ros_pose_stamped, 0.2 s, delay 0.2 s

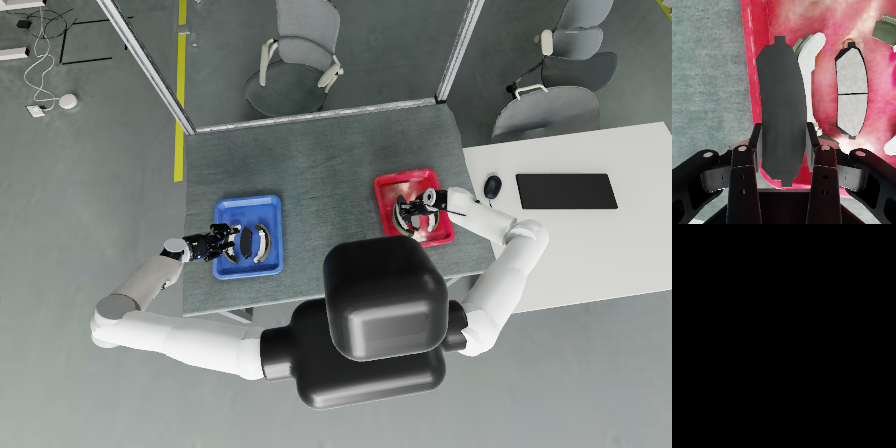R 422 -234 120, 18 29 -94, -1 -95 -30, 37. L 378 357 185, 38 -66 -64, 45 -48 76, 57. Camera -34 47 1260, 36 -2 -93, -11 -99 -2
right_pose: {position: {x: 0.4224, y: -0.2342, z: 0.1197}, orientation: {x: -0.984, y: 0.021, z: -0.089, w: 0.150}}
right_gripper: {position: 0.0374}
left_pose: {position: {x: 0.3780, y: 0.3570, z: 0.1847}, orientation: {x: 0.857, y: 0.297, z: 0.077, w: 0.414}}
left_gripper: {position: 0.0574}

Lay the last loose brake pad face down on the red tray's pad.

right_pose: {position: {x: 0.4254, y: -0.2601, z: 0.1059}, orientation: {x: -0.989, y: 0.009, z: -0.123, w: 0.076}}
right_gripper: {position: 0.0005}
left_pose: {position: {x: 0.3721, y: 0.4045, z: 0.1820}, orientation: {x: 0.872, y: 0.321, z: 0.102, w: 0.354}}
left_gripper: {position: 0.0577}
